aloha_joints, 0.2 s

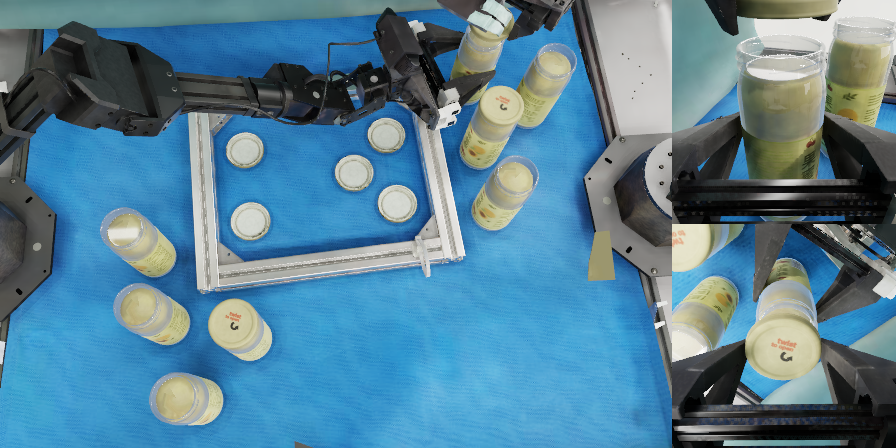R joints -43 -5 23 0 72 -91, 214 -233 164, 0 -1 -100, 66 75 0, 53. L joints 17 56 -19 2 -38 -2, 214 -230 83, 29 -96 0, -96 -29 0, 54. Camera -255 -12 784, 32 -1 -95, -6 -100 -1
[0.305, 0.985, -0.326, 0.036, -0.664, -0.032, 0.86, -0.743, -0.086, 0.394, 0.001, 1.263, -1.589, 0.84]

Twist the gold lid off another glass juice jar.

[0.305, 0.985, -0.326, 0.036, -0.664, -0.032, 0.65, -0.748, -0.083, 0.374, 0.006, 1.271, -1.597, 0.64]
